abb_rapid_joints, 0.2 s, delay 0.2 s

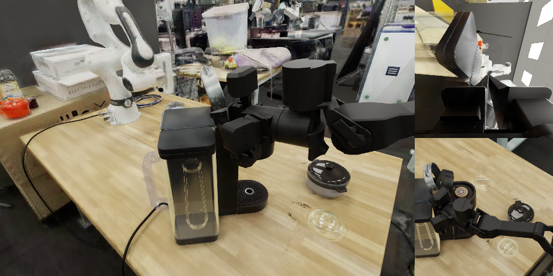R joints 34 128 109 12 21 -90, 581 315 345, 97 22 -11, 10 7 99, 0. Camera 255 582 536, 69 -51 -50, -62 -79 -5
MoveAbsJ [33.9,127.7,108.6,11.9,20.9,-89.9], vmax, fine, tool0;
g_MoveTo 0.0;

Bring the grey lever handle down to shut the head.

MoveAbsJ [32.8,133.5,117.8,8.2,19.9,-90.5], vmax, fine, tool0;
